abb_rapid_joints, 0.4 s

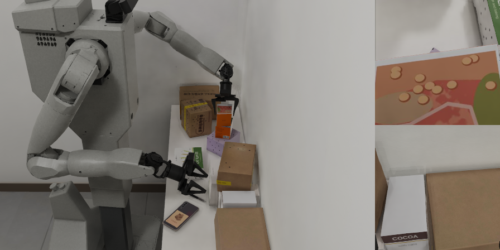R joints 31 -4 -4 126 -5 -26 0, 443 -256 273, 93 -1 -36, -1 -100 -1, 89. L joints 41 70 -69 -86 27 -5 59, 508 346 208, 0 -64 -77, -100 0 0, 89. Camera 505 -1542 1421, -8 82 -56, 100 10 0
T_ROB_R: MoveAbsJ [31.1,-3.7,-3.5,126.3,-5.2,-26.1,0.2], vmax, fine, tool0;
T_ROB_R: g_MoveTo 89.1;
T_ROB_L: MoveAbsJ [41.4,69.5,-69.5,-86.1,27.3,-4.7,58.9], vmax, fine, tool0;
T_ROB_L: g_MoveTo 88.7;

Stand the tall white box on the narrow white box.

T_ROB_R: MoveAbsJ [32.2,-4.4,-2.7,125.0,-5.0,-24.1,1.3], vmax, fine, tool0;
T_ROB_L: MoveAbsJ [41.9,71.0,-68.9,-86.5,28.1,-4.9,60.4], vmax, fine, tool0;
T_ROB_L: g_MoveTo 90.0;
